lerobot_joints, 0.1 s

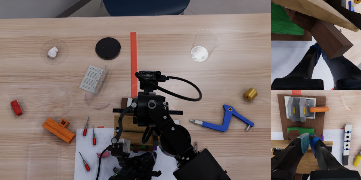R joints 27 0 -37 71 12 -38 -80, 316 -33 89, 22 -1 -98, -6 -100 -1, 0. L joints 8 -11 41 71 -56 -4 5, 212 -50 35, 56 -64 -53, -11 -69 72, 0. Camera 125 2 814, 33 -1 -94, -3 -100 0
{"right_j1.pos": 26.6, "right_j2.pos": -0.1, "right_j3.pos": -37.4, "right_j4.pos": 71.0, "right_j5.pos": 12.5, "right_j6.pos": -37.6, "right_j7.pos": -79.8, "right_grip.pos": 0, "left_j1.pos": 8.3, "left_j2.pos": -10.8, "left_j3.pos": 40.8, "left_j4.pos": 70.6, "left_j5.pos": -55.9, "left_j6.pos": -4.0, "left_j7.pos": 4.5, "left_grip.pos": 0}

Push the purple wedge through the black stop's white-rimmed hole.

{"right_j1.pos": 29.2, "right_j2.pos": 0.2, "right_j3.pos": -37.3, "right_j4.pos": 71.4, "right_j5.pos": 12.1, "right_j6.pos": -37.2, "right_j7.pos": -83.4, "right_grip.pos": 0, "left_j1.pos": 10.8, "left_j2.pos": -11.6, "left_j3.pos": 41.3, "left_j4.pos": 72.2, "left_j5.pos": -55.5, "left_j6.pos": -4.2, "left_j7.pos": 2.1, "left_grip.pos": 1}
